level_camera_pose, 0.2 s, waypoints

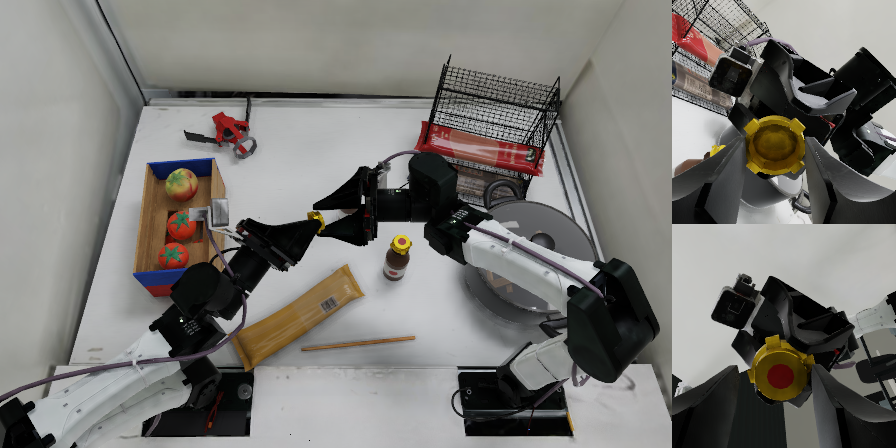R -18 658 383, -99 13 7, 8 89 -45, 47. L -44 656 369, 57 -20 80, 35 -82 -45, 38. Camera 951, 1 87 49, 100 -1 0
R496664346401513507508589455047 L489664342557480580535418455038

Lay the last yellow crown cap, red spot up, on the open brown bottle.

R496664346401513507508589455042 L489664342557480580534417455032
